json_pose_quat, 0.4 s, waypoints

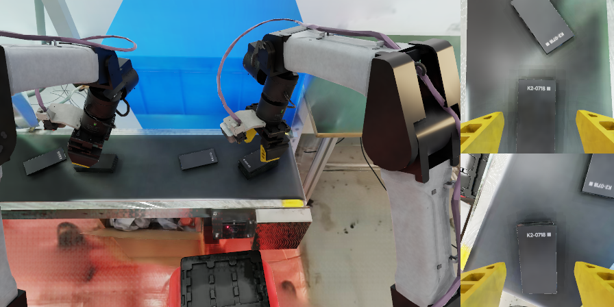R 365 -95 74, -15 20 -97, 89 46 -5, 62. L 381 295 59, -1 49 -87, 100 -1 -2, 65. Camera -53 -5 577, 62 -4 -78, -4 -100 3
{"right": {"position": [0.365, -0.095, 0.074], "rotation": [0.117, -0.517, -0.846, -0.045], "gripper": 0.062}, "left": {"position": [0.381, 0.295, 0.059], "rotation": [0.185, -0.689, -0.679, -0.172], "gripper": 0.065}}

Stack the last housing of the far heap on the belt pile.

{"right": {"position": [0.393, -0.152, 0.105], "rotation": [0.111, -0.619, -0.774, -0.075], "gripper": 0.058}, "left": {"position": [0.388, 0.342, 0.081], "rotation": [0.157, -0.610, -0.764, -0.141], "gripper": 0.068}}
